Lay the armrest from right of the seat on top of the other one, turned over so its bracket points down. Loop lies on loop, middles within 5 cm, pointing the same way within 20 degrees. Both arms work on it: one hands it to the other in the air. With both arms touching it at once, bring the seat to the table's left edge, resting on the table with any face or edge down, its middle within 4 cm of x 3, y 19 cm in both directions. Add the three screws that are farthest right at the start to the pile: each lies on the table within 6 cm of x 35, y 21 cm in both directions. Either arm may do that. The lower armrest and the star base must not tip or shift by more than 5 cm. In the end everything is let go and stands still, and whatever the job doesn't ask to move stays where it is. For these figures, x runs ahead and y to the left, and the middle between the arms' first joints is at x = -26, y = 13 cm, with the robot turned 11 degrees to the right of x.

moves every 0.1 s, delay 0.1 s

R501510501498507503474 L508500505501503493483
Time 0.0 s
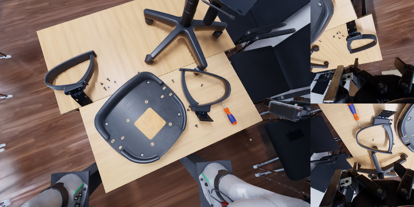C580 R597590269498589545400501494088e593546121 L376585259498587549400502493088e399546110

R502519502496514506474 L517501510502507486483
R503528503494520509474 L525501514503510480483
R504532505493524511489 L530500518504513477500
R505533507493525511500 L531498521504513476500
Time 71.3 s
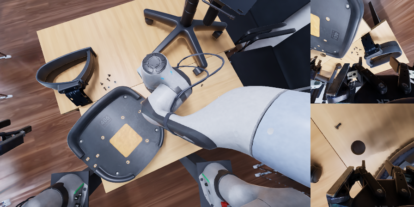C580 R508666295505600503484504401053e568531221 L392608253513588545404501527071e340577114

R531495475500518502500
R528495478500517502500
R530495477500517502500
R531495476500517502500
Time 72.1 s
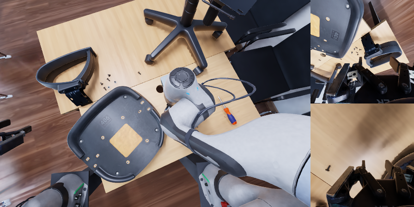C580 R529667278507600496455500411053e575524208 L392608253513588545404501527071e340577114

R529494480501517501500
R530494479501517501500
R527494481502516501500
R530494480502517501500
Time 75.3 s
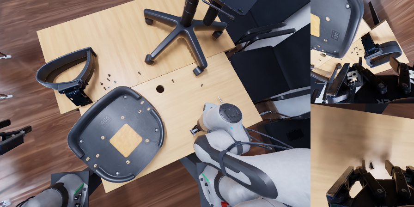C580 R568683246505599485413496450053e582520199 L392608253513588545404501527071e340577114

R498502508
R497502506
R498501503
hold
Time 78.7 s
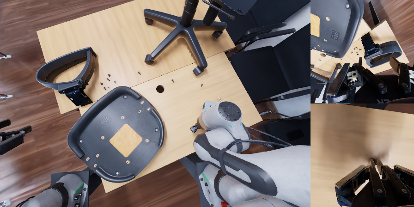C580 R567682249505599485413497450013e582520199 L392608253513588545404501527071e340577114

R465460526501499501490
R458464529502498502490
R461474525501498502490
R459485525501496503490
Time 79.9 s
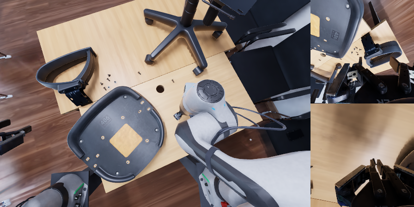C580 R541664268503600495422499438013e580520195 L392608253513588545404501527071e340577114

R456510535502489503490
R455510536502489503490
R458511534502489503490
R457511535502488503490
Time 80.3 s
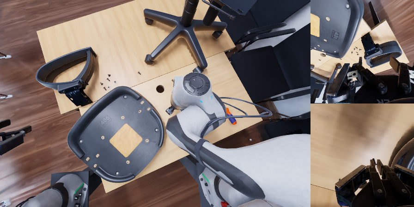C580 R530663276502600498427500431013e577521201 L392608253513588545404501527071e340577114

R455511537503488503490
R459512535503489502490
R457512536503488502490
R455513536503488503490
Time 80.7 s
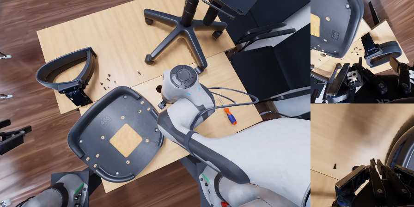C580 R520662284500600502434502425013e574524208 L392608253513588545404501527071e340577114

R458513534502488503490
R456513535502488503490
R455513537503488502490
R459514534502489502490
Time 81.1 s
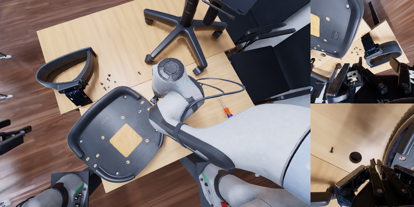C580 R510661291498600506441503419013e571527214 L392608253513588545404501527071e340577114

R457514535502488502490
R456515536502487502490
R460515534502488501490
R458515535502488501490
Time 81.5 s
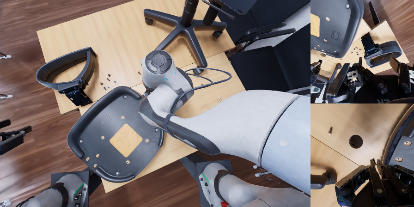C580 R499660299494599509449505414013e568530220 L392608253513588545404501527071e340577114

R457515535502488501490
R461515533502489501490
R459516534502488501490
R458517535503488501490
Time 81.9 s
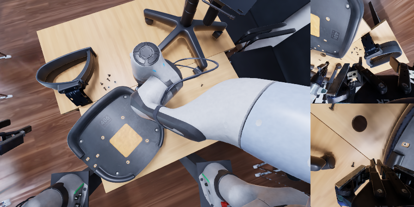C580 R489659307491599512457507410013e564535225 L392608253513588545404501527071e340577114

R461517532502488500490
R458518532502488500490
R455519531502488500490
R457519529502489501490
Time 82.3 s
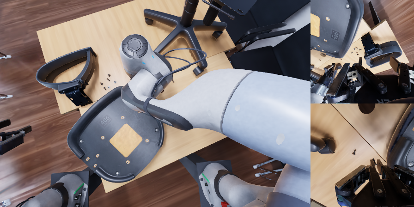C580 R479658314488598515465510407013e561540230 L392608253513588545404501527071e340577114

R454521527503489501490
R452522525503489501490
R455522522502490500490
R452523519502490500490
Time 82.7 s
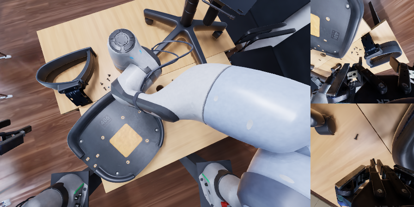C580 R467658320485597517473512405013e556547235 L392608253513588545404501527071e340577114

R450523517503489500490
R454524515503490500490
R452525512502490500490
R450526510502490500490
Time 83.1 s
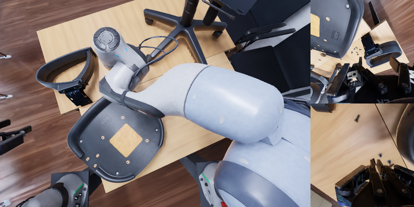C580 R454658322482597518480515403013e550554237 L392608253513588545404501527071e340577114

R454526510502491499490
R452526510503491499490
R450527509503491500490
R454527509503492500490
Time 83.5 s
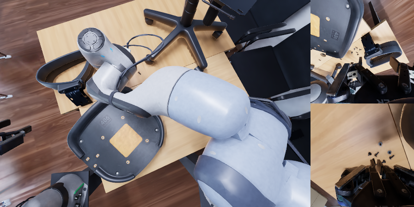C580 R442658323480596519487516402013e544562239 L392608253513588545404501527071e340577114

R456537509503492500490
R459546509503492499490
R469545509503493499490
R479550509502495499490
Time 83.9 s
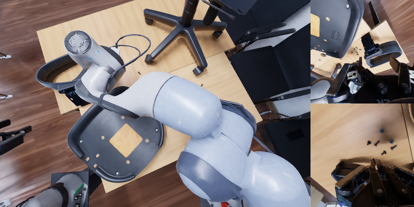C580 R430661323477595519492518402013e537572239 L392608253513588545404501527071e340577114

R489551509502496498490
R496550508502497498490
R498544506502497498490
R498540505502497498490
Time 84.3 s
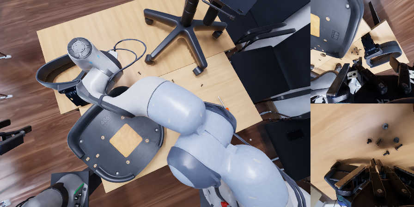C580 R426669324476595519493517402013e534582240 L392608253513588545404501527071e340577114

R497536504503497498490
R496535504503497498490
R496532503503497498490
R497533503503497498490
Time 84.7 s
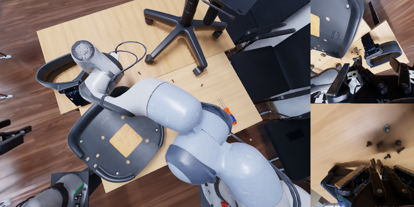C580 R427673324477596518493517402013e533585240 L392608253513588545404501527071e340577114

R498533503503497498490
R498532503503497498490
R498531504504497498490
R498531504504497498490
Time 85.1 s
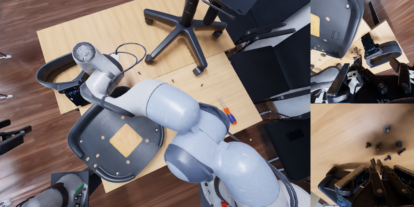C580 R426675324477596518493516402013e533587240 L392608253513588545404501527071e340577114

R498529503504497498490
R498527503504497498490
R498526503503497499490
R498525503503497499490
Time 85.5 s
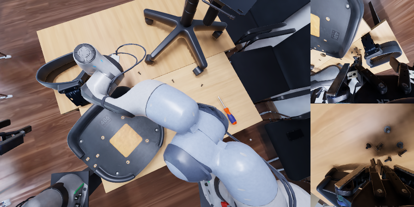C580 R426676324477596518493517402013e533588240 L392608253513588545404501527071e340577114

R498525503503497499490
R498525503503497499490
R499524503503497499490
R499520501502498499490
R499513501
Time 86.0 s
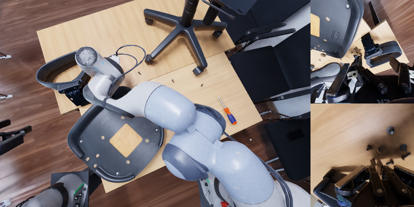C580 R426681325477595520495519402013e532591240 L392608253513588545404501527071e340577114

R500504501
hold
R503498499
R503498499
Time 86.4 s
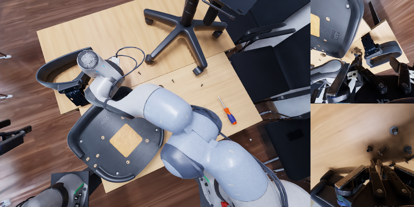C580 R425683325476595521496521402013e531594240 L392608253513588545404501527071e340577114

R503498498
R503498498
R503498498
R503498498
R503498498
R502498498
R502499499
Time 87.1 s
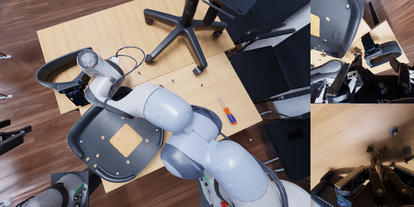C580 R426683325477595521496520402013e531594240 L392608253513588545404501527071e340577114

hold
hold
R501501498
hold
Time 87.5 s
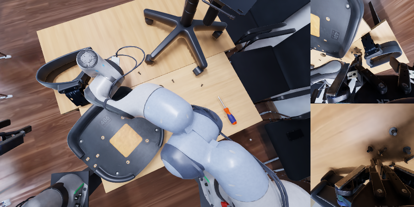C580 R426683325477595521496520402013e531594240 L392608253513588545404501527071e340577114

hold
hold
hold
hold
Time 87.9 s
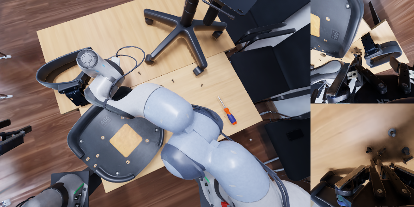C580 R426683325478595520496520402013e531593240 L392608253513588545404501527071e340577114

hold
hold
R499500501500500500514
R499500501500500500511
R499500501500500500511
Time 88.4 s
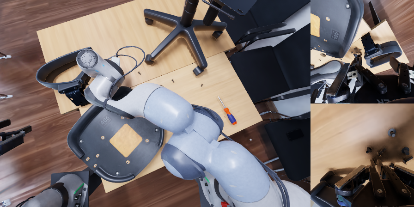C580 R426683325478595520496520402017e531593240 L392608253513588545404501527071e340577114

hold
hold
hold
hold
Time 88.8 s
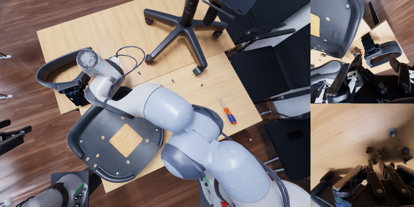C580 R426683325478595520496520402024e531593240 L392608253513588545404501527071e340577114

hold
hold
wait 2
R499502499
R498493499
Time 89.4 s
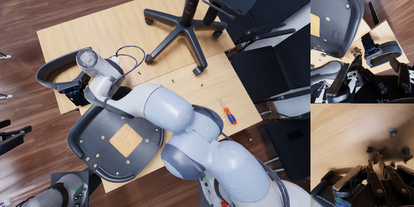C580 R426682325478595520496520402024e531593240 L392608253513588545404501527071e340577114

R498485499
R499466499
R500450498
R515449497499501499529
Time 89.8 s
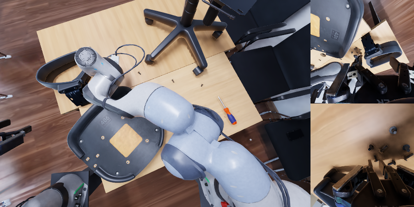C580 R426678326477595521496521402024e532591240 L392608253513588545404501527071e340577114

R530455495498502499529
R536470492497502499529
R547485490496503498516
R552493488495504499500
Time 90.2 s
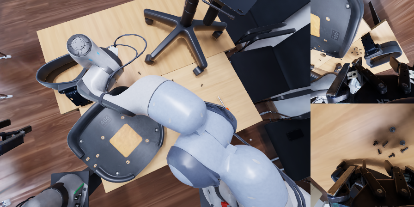C580 R430665328478595522495521402052e535580240 L392608253513588545404501527071e340577114

R549497487496504499500
R552497486496505500500
R554496485496505500500
R550495485496505500500
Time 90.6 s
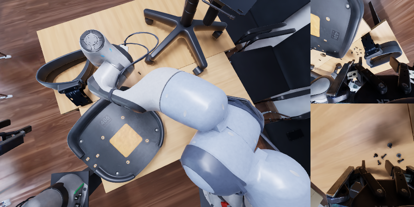C580 R442665329480596520493519402053e542569241 L392608253513588545404501527071e340577114

R553494484497505500500
R554494484497505500500
R550494484497505500500
R553495483497505500500
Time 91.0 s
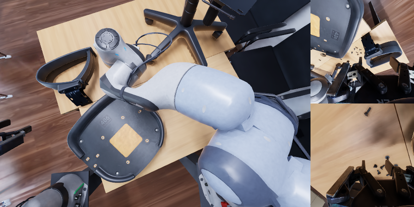C580 R455664328482597519489517402053e549560241 L392608253513588545404501527071e340577114

R554495483497505500500
R550496483497505500500
R553496483497505500500
R554497482497505500500
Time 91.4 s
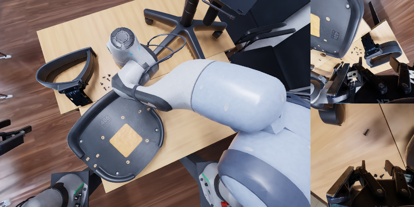C580 R468664327485597517485515402053e555553240 L392608253513588545404501527071e340577114

R550497482497504500500
R552497482497504500500
R553497481497504500500
R550497482498504500500
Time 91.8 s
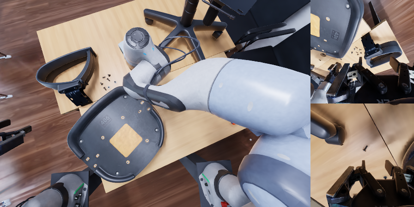C580 R480665325487598515480512403053e560548238 L392608253513588545404501527071e340577114

R552497482498504500500
R554497481498504500500
R550497481498504500500
R552497481498504500500
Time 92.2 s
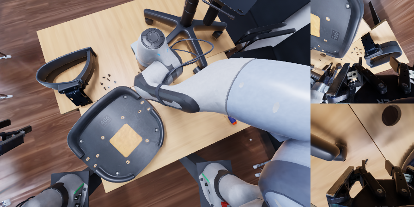C580 R493665323489598513476510403053e565543235 L392608253513588545404501527071e340577114

R553497481498505500500
R549497482499504500500
R551498482499505500500
R553498482499505500500
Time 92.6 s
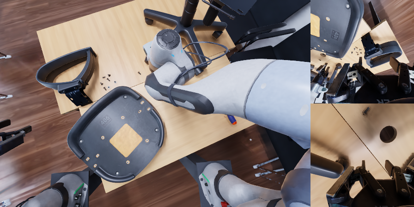C580 R506665321491599511472508404053e570539233 L392608253513588545404501527071e340577114

R550498482499504500500
R553497482499504500500
R555497482498505499500
R550497483499505499500
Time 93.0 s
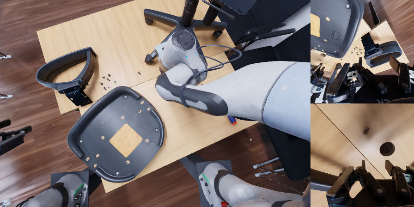C580 R518666319492599509468507405053e574536230 L392608253513588545404501527071e340577114

R552497483499505499500
R554497482499505499500
R551497483499505499500
R554497483499505499500
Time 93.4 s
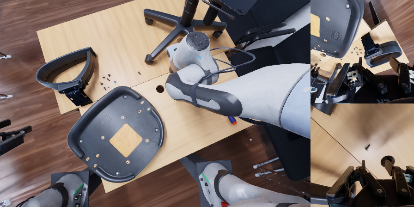C580 R531667317494600507464505407053e578533228 L392608253513588545404501527071e340577114

R555497482499505499500
R551497482499505499500
R553498482499505499500
R554498482499506499500
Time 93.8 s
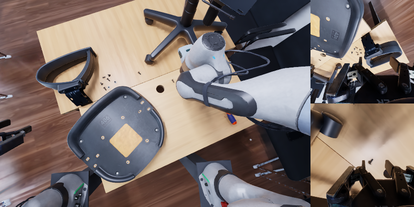C580 R544667316496600505460503408053e581531225 L392608253513588545404501527071e340577114

R550497482499505499500
R552497481499505499500
R553497481498505499500
R550497481498505499500
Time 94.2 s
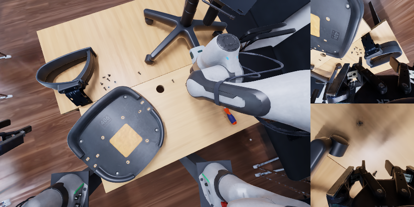C580 R557668314497600504456502410053e584530224 L392608253513588545404501527071e340577114

R552497480498506499500
R553497479498506499500
R548497479498505499500
R549502481498505499500
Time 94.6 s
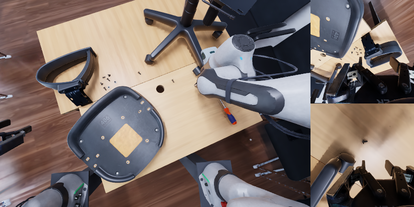C580 R570669312499600502452501412053e587529222 L392608253513588545404501527071e340577114

R549507484498506499500
R539507485498505499500
R523515492499503499500
R508521498
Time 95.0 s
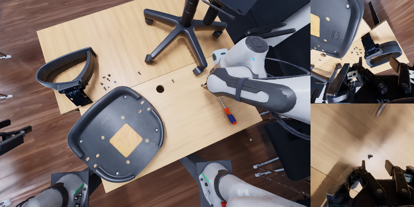C580 R582670311500600500448500415053e590529222 L392608253513588545404501527071e340577114

R500526502
R499525505
R501524505
R503520503
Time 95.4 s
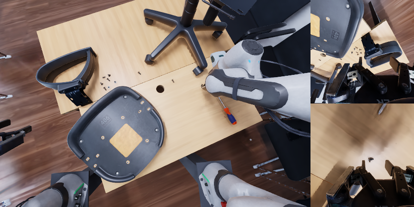C580 R581676311499600499448498415053e590531226 L392608253513588545404501527071e340577114

R506517501
R507512500
R508511499
R508510499501502498500
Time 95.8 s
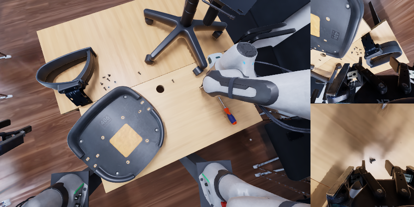C580 R580680312499600498448498414053e591534230 L392608253513588545404501527071e340577114

R507510498501502498500
R507510499501502498500
R507510499502502498500
R507507499502502498500
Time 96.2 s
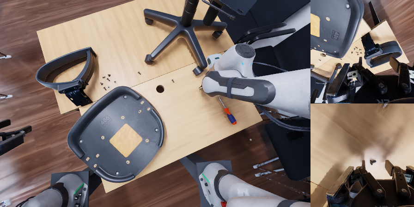C580 R580683312498600498448497414053e591535231 L392608253513588545404501527071e340577114

R508505498502502498500
R508503498502502497500
R508502498501502497500
R507502498501502498500
